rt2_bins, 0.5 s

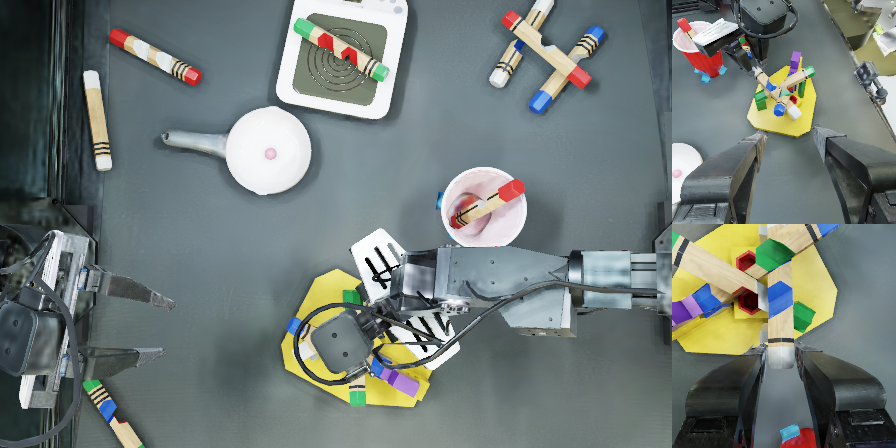R -39 -13 102, -18 32 -93, 84 54 2, 19. L -51 200 259, -16 -83 -53, -98 19 0, 35. Camera 7 -5 863, 7 6 -100, 0 -100 -6

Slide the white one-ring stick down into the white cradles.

0 126 125 128 127 128 129 101 128 128 128 128 128 128 108
